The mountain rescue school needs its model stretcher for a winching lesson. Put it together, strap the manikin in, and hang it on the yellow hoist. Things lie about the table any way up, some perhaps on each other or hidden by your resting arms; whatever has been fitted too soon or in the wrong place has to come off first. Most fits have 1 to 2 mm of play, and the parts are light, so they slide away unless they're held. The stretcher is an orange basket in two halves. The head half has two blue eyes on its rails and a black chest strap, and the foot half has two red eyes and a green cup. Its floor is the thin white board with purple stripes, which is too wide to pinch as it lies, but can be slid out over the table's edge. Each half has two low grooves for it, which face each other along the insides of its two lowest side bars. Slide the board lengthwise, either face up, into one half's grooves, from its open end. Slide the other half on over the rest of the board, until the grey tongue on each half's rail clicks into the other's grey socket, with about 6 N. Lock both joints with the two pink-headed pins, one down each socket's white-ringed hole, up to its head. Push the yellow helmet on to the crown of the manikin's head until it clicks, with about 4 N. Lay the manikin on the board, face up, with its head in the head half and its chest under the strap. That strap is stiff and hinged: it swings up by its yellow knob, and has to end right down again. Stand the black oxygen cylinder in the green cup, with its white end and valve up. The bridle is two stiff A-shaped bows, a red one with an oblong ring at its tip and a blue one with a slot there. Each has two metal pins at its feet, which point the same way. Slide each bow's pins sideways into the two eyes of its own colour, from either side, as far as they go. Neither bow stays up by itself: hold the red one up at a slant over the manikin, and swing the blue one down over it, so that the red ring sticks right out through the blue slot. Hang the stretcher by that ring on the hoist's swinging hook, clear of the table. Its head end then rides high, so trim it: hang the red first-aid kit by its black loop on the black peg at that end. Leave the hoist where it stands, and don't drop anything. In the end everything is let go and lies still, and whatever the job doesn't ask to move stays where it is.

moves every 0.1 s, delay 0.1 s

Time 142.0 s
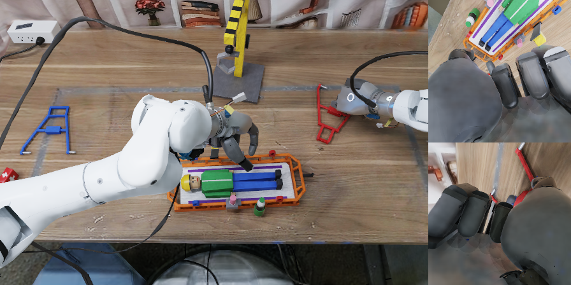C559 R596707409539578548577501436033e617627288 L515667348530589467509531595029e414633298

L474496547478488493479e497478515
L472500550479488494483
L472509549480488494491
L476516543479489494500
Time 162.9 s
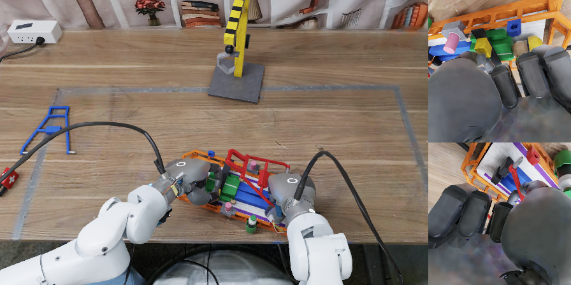C559 R531701335490600503469500405002e597659240 L501702344551586495496509600000e397640260

R496501496 L499502500
R496501496 L499502500
R496501496 L499502500
R496501496 L499502500
R496500498499501501500 L499503500
R495500499500503501500 L499504500
R495501500500504501500 L499505500
R496501500500504502500 L498505499
R497501501500504502500 L498505499
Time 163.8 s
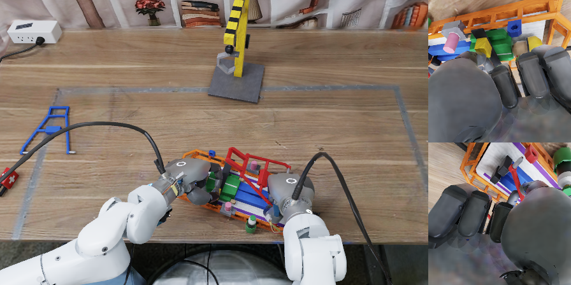C559 R530701335490599504465500406002e593661239 L502702344551586495496508600000e397641260

R497500501501505501500e480506487 L498505499
R498501500500503501500e484505488 L498505499
R499503497 L498505498
R501503498 L498505498
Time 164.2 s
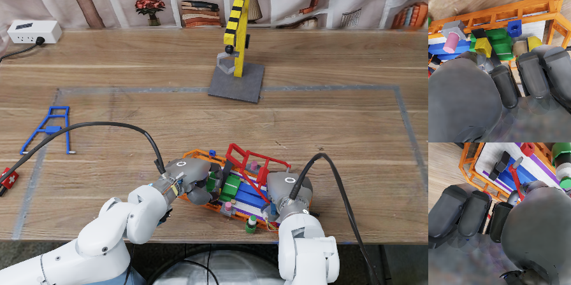C559 R529701336489599505461501408002e588663237 L502702344551586495496508600000e397641260

R500501498 L498505498
R500501498 L498505498
R500501498 L498505498
R499501499 L498505498
L498505498
L498505498
R500501499500501500500 L498505498
R501502500 L498505498
R501502500500502500500 L498505498
